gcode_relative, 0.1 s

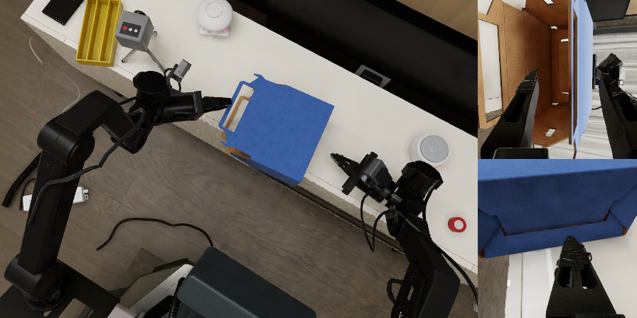R 522 -71 63, 15 97 -17, 99 -15 1, 0. L 492 203 102, 64 -73 -25, 2 -30 95, 49. Camera 277 43 869, 15 9 -98, 51 -86 0

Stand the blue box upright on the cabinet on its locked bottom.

T2 G91 G1 X1.7 Y-1.5 Z0.3 A0.0 B0.0 C0.0 S50.4
